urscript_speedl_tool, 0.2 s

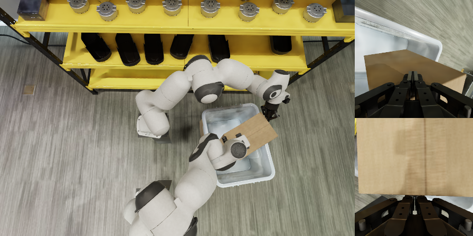R 303 1103 88, 13 98 13, 48 5 -87, 1. L 562 1101 251, 10 81 -57, 42 -56 -72, 2. Camera 1648, 0 97 23, 100 0 0

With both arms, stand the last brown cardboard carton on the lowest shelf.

speedl(in_tool([-0.005, 0.010, 0.053, -0.04, -0.08, 0.00]), a=5) # right
rq_move(254) # right
speedl(in_tool([0.075, -0.046, 0.011, 0.06, 0.19, -0.08]), a=5) # left
rq_move(251) # left
